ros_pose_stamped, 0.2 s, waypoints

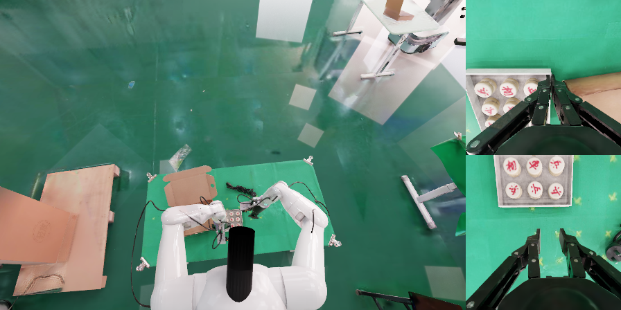R 379 -106 65, 0 28 -96, 100 0 0, 31. L 305 74 28, -3 1 -100, 0 100 1, 2. Camera 55 0 1442, 48 -2 -88, -7 -100 -2
right_pose: {position: {x: 0.3790, y: -0.1057, z: 0.0653}, orientation: {x: -0.701, y: -0.699, z: -0.100, w: 0.103}}
right_gripper: {position: 0.0307}
left_pose: {position: {x: 0.3047, y: 0.0743, z: 0.0283}, orientation: {x: -0.001, y: -1.000, z: -0.003, w: 0.014}}
left_gripper: {position: 0.0017}

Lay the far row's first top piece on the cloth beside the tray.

right_pose: {position: {x: 0.3791, y: -0.1052, z: 0.0659}, orientation: {x: -0.701, y: -0.698, z: -0.101, w: 0.104}}
right_gripper: {position: 0.0295}
left_pose: {position: {x: 0.2991, y: 0.0737, z: 0.0205}, orientation: {x: -0.001, y: -1.000, z: -0.003, w: 0.016}}
left_gripper: {position: 0.0000}
